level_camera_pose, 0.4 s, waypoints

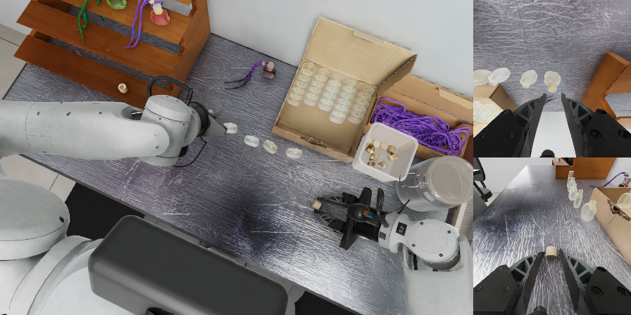R 203 809 71, -68 64 35, 46 0 89, 33. L -72 739 282, 20 87 45, -91 0 41, 32. Camera 823, 0 97 23, 100 0 0
R551702268432564535546500589033 L482685320520587545409500541032

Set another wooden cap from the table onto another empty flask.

R550703268432564535546500589033
